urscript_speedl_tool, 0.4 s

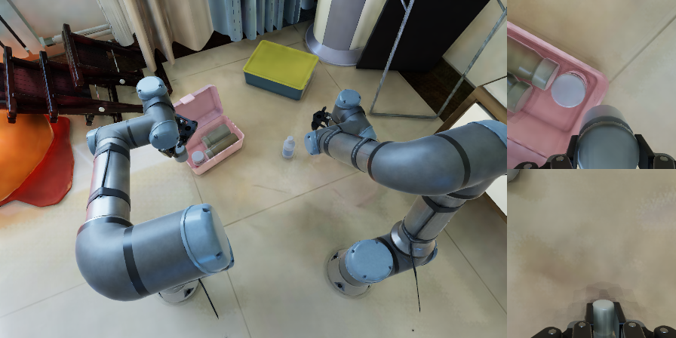R 302 1050 648, 0 100 0, 52 0 86, 21. L -281 897 557, 0 100 -1, -38 -1 -92, 53. Camera 1075, -1 88 47, 100 1 0

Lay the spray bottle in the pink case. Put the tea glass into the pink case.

speedl(in_tool([0.000, 0.000, 0.000, 0.00, 0.00, 0.00]), a=5) # right
rq_move(254) # right
speedl(in_tool([-0.012, -0.074, 0.060, 0.00, 0.00, -0.01]), a=5) # left
rq_move(218) # left
